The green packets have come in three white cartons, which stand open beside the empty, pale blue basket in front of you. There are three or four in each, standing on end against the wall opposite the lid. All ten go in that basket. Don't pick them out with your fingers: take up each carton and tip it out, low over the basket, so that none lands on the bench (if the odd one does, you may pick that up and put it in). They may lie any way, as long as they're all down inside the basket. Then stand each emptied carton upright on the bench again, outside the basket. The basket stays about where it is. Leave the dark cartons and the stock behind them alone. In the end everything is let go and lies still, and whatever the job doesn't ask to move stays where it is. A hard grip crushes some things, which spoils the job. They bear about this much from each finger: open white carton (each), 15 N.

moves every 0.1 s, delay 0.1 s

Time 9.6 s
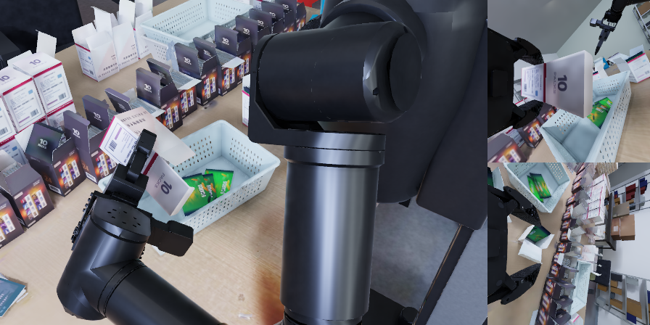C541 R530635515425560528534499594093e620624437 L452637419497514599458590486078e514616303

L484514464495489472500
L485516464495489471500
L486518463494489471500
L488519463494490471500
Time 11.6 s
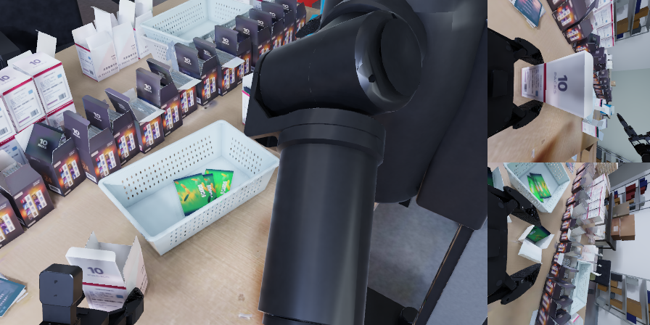C541 R530635515425560528534499594093e620624437 L447677370510547588599501488078e507600288

L499503501500500499515
L501503500500500499515
L501502500500500500512
L501501501500500500506
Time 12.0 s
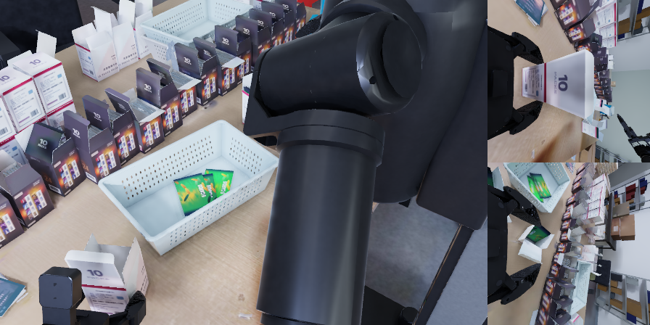C541 R530635515425560528534499594093e620624437 L446678370511547588599500488089e506601289

hold
hold
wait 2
R505500498502495501500 L499497495
R510499495504490503500 L499494489
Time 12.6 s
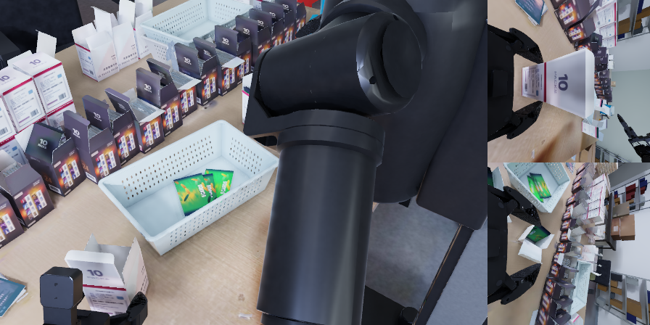C541 R530634514424559527532499595093e622623436 L447678370511547588599500488093e506600289

R527508489505485499500 L497488477
R539514483507479495500e553470492 L496484469
R547522477506481494500e558462485 L495484467
R551527474505484495500 L496486470
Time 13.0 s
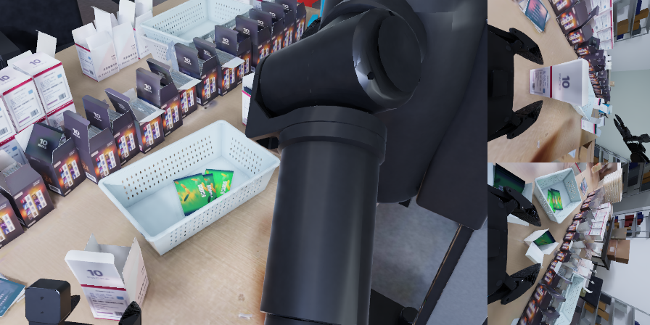C541 R539636508418557511506489599093e634616430 L446673361511547588599500488093e507597286

R548531467502488500500 L497492483
R545533466500492503500e526465466 L498498494
R539535462497496507500e521467469
R535538458495498508500
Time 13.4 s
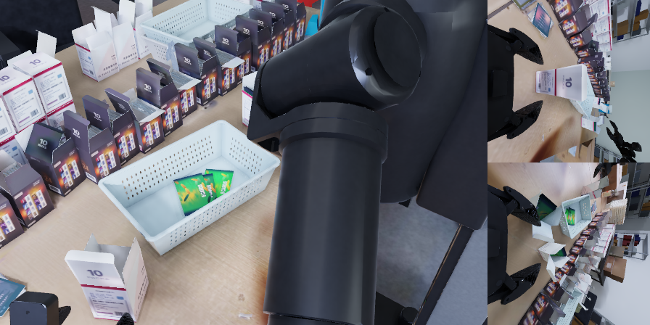C541 R555646495415553500489483598093e646603418 L445670356510547588599500488093e508594284

R526540456493503512500
R518539456493506515500e498492481
R508539456491508516500e500496493
R503540454489509516500
